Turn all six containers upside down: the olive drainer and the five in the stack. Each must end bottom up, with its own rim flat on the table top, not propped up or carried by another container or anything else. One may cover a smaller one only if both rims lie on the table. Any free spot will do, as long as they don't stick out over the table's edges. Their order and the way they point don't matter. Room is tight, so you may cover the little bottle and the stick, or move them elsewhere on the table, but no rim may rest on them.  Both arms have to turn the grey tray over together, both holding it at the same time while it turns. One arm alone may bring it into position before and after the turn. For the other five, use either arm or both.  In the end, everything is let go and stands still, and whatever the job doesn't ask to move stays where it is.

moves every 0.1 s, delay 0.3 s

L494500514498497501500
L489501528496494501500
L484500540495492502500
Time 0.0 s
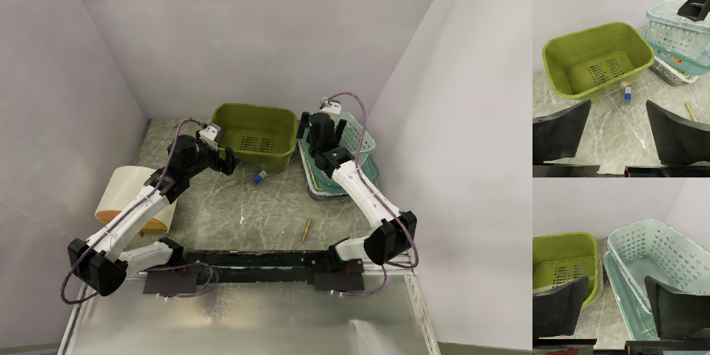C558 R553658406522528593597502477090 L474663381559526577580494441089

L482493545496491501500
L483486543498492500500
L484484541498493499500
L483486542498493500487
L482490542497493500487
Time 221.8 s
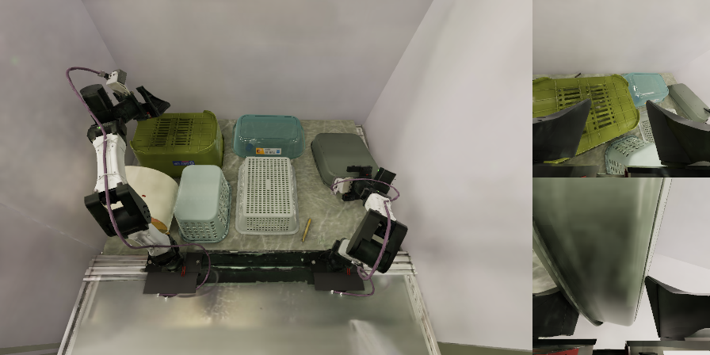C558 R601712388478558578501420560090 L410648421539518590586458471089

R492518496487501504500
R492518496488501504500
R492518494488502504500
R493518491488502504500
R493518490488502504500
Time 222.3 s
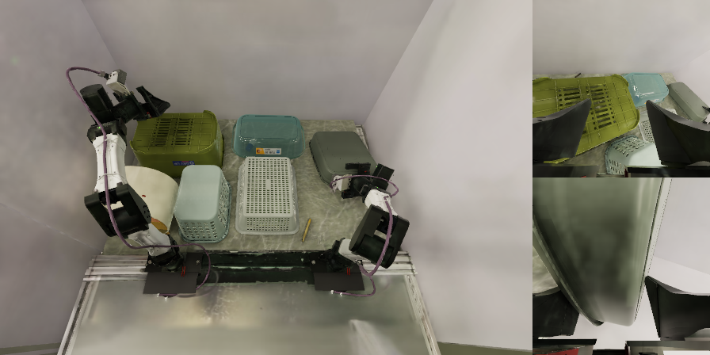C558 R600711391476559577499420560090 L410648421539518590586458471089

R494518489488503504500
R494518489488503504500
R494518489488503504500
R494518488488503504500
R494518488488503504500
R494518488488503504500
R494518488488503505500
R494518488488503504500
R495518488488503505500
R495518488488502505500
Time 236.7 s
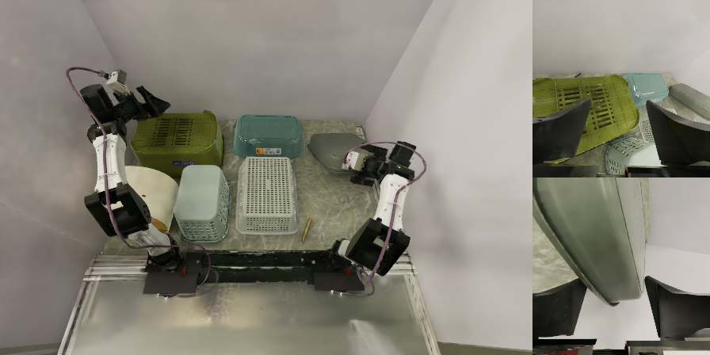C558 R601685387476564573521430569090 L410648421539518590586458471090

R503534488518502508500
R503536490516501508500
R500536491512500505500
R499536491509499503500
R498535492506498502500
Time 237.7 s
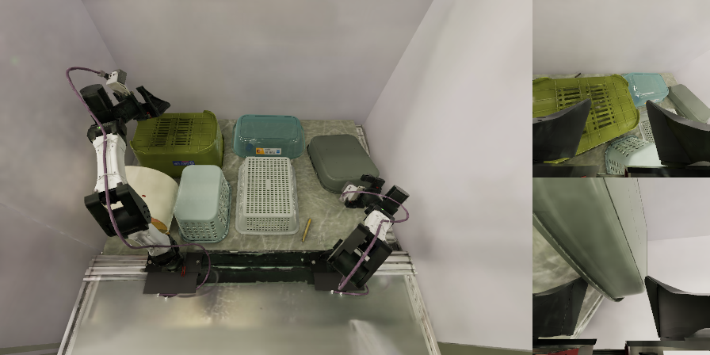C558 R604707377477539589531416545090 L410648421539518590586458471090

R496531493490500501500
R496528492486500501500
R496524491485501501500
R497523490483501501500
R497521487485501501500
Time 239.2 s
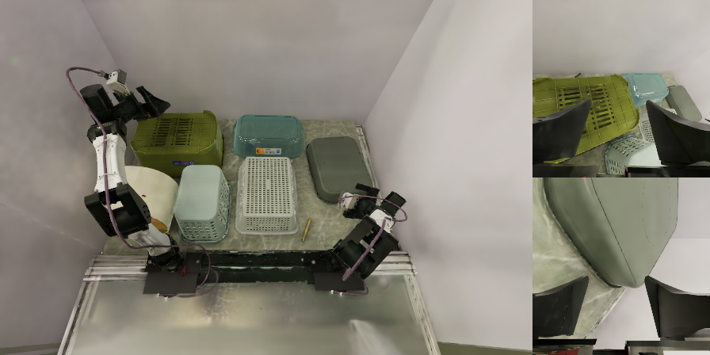C558 R604720370476555580528425560090 L410648421539518590586458471090

R496511486492501503500
R495512488493501503500
R496512490493501503500
R496511490493501503500
R496511491493502504500
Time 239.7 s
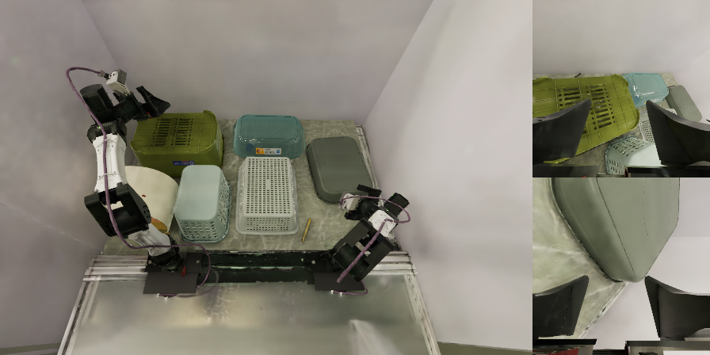C558 R604719367476557579528426562090 L410648421539518590586458471090

R496511491494502504500
R497511492494502503500
R497511492494502503500
R497511492494502503500
R497511491494502503500
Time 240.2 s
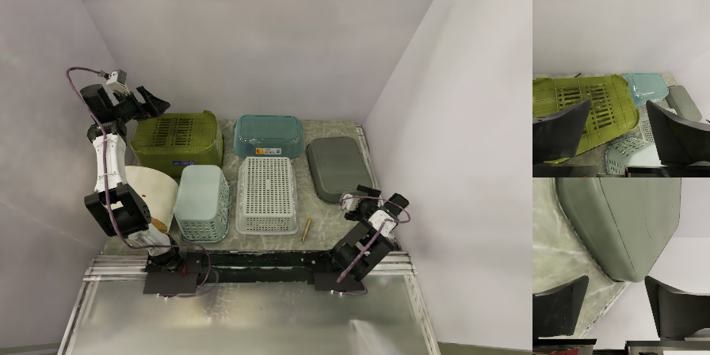C558 R604719367476557578528427562090 L410648421539518590586458471090

R497511492494502503500
R497510492494502503500
R497510492495502503500
R497510493495502503500
R497509493495502503500
R497509493495502503500
R497509493495502503500
R497509493495502503500
R497509493495502503500
R497508494495501503500
R497507495497501503500
R498505497498501502500
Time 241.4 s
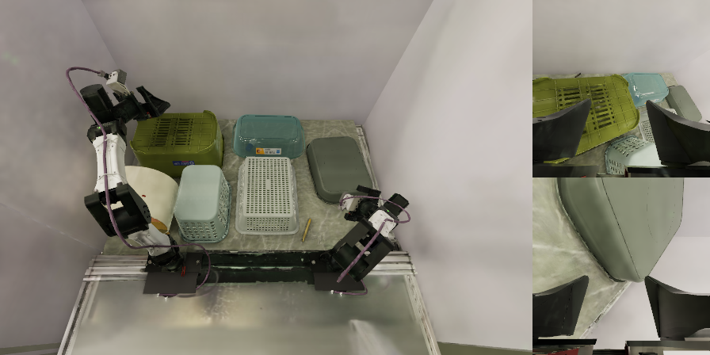C558 R604720366476558578528428563090 L410648421539518590586458471090

R499504498
R499504498
R499504498
R499483498499502504500
R498463498500504507500
R499445501501507512500
R497438503503509516500
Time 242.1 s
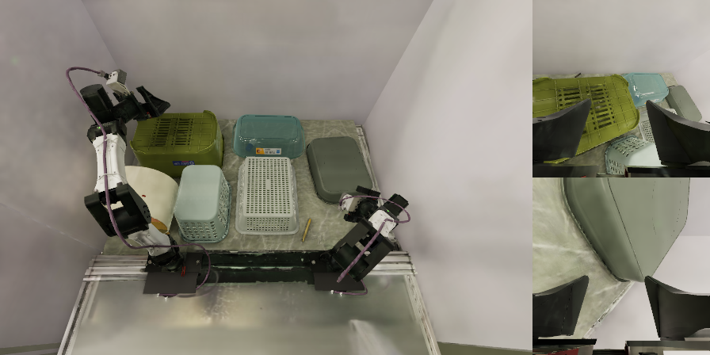C558 R603721365476560576530430565090 L410648421539518590586458471090

R491445503502511523500
R487449503502511528500
R487448504502512529500
R488444506504511528500
R489461505503508522500
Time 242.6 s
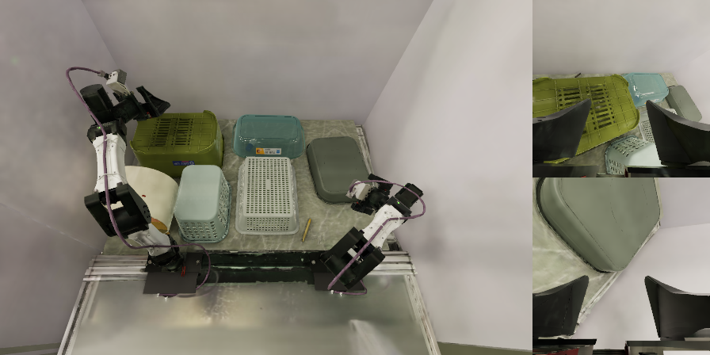C558 R606700367479556581542431559090 L410648421539518590586458471090

R489479503502504516500
R489495501500501512500
R492499501500499508500
R493497502502498505500
R495496503502498504500
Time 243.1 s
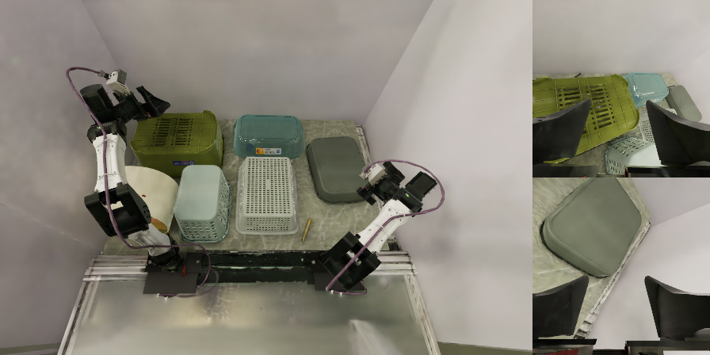C558 R605684368479549585563440550090 L410648421539518590586458471090

R495496503503498503500
R495496503502498503500
R495496503503498503500
R495496503503497503500
R495496503503498502500
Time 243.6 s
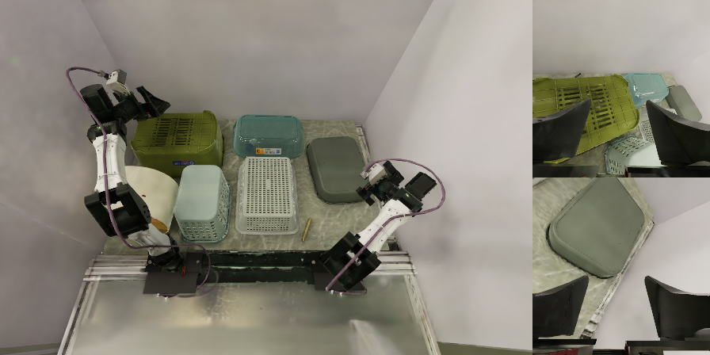C558 R604685368478549584565443550090 L410648421539518590586458471090

R495496503503497502500
R495496503502497502500
R496496503502498502500
R495496503502497502500
R496496504503498502500
R497496504503498502500
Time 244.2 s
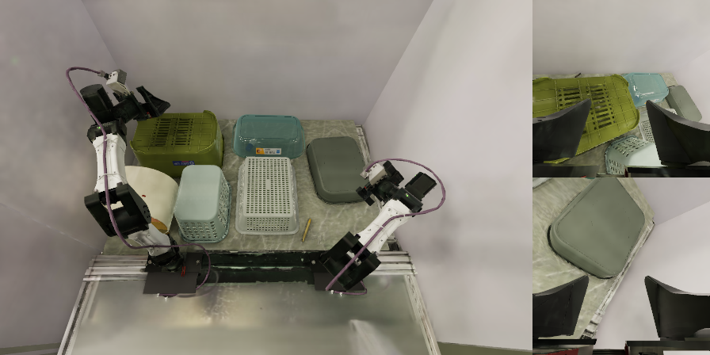C558 R604685368478549584566443550090 L410648421539518590586458471090

R497495504503498502500
R497495504503498501500
R496495504503497501500
R496495504503497501500
R497495504503498501500
R497495504503498501500
R497495504503498501500
R497495504503498501500
R497495504503498501500
R498495503503498501500
R498495503503498501500
R498495503503498501500
R497496504503497501500
R497496504503498500500
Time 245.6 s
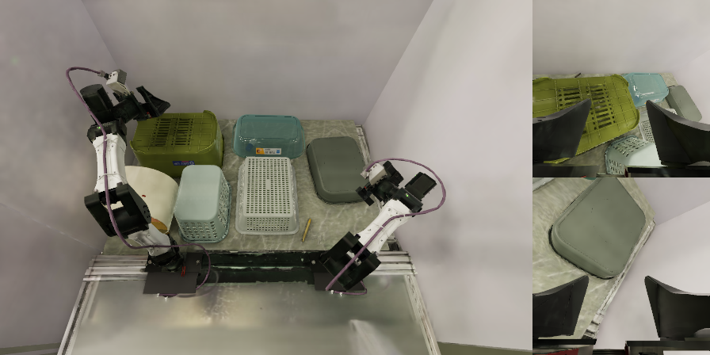C558 R604685368478549584566444550090 L410648421539518590586458471090

R498496503
R499497503
R500497502
R500497503
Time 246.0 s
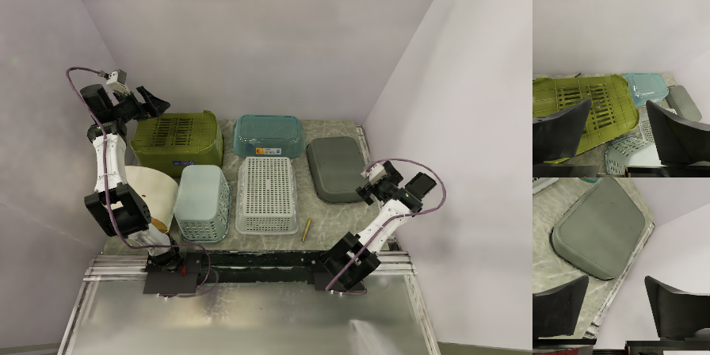C558 R603685368477548585566444550090 L410648421539518590586458471090

done
